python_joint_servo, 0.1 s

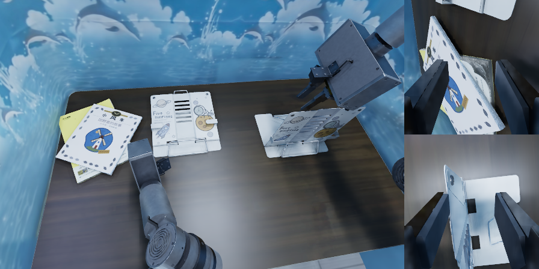R joints 151 -97 -85 -78 14 134 -71, 501 -182 212, 4 31 -95, 99 -12 1, 29. L joints -86 -97 154 -113 55 97 32, 458 215 72, 73 20 -65, -64 -13 -76, 30. Camera 228 129 581, 48 -13 -87, -14 -99 7
right.servo_j([2.628, -1.687, -1.480, -1.361, 0.238, 2.340, -1.232])
right.gripper.move(0.029)
left.servo_j([-1.494, -1.686, 2.683, -1.965, 0.967, 1.696, 0.553])
left.gripper.move(0.030)

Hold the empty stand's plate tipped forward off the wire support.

right.servo_j([2.658, -1.674, -1.499, -1.290, 0.208, 2.261, -1.023])
right.gripper.move(0.030)
left.servo_j([-1.472, -1.740, 2.672, -1.991, 0.866, 1.585, 0.775])
left.gripper.move(0.029)
